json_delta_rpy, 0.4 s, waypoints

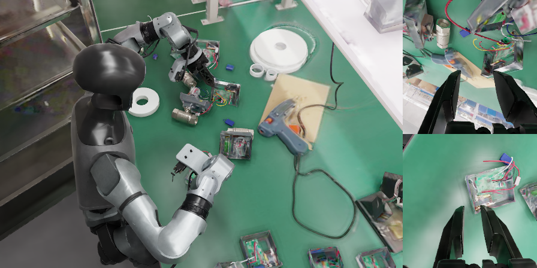R 200 -106 90, -15 41 -90, 82 56 12, 19. L 313 185 129, 45 -33 -83, 3 94 -35, 40. Camera 74 -572 972, 15 56 -82, 96 -27 0

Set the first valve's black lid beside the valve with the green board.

{"right": {"position": {"x": 2.9, "y": 7.1, "z": -2.6}, "rotation": {"roll": -7.9, "pitch": -3.7, "yaw": 5.0}}, "left": {"position": {"x": 1.6, "y": -2.7, "z": 8.6}, "rotation": {"roll": -0.4, "pitch": -1.4, "yaw": -0.5}}}
